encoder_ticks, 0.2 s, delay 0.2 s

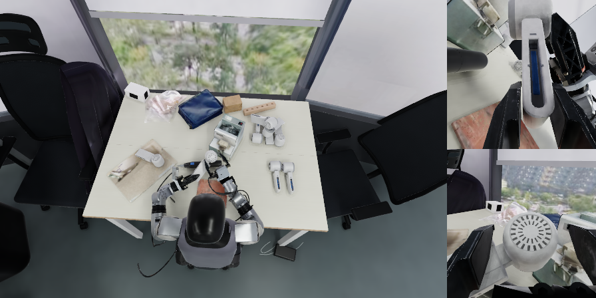R joints -25 -19 29 -13 17 6 -7, 347 13 161, 83 53 19, 52 -85 11, 70. L joints -11 22 13 -1 -57 51 -52, 282 83 98, 51 -85 11, -56 -23 80, 20. Camera -177 -44 1176, 49 1 -87, 6 -100 2
1769,1834,2382,1904,2237,2113,1969,70,1920,2298,2200,2042,1401,2624,1458,20

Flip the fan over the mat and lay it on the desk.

1743,1848,2384,1957,2234,2093,1980,72,1920,2298,2200,2042,1401,2624,1458,0
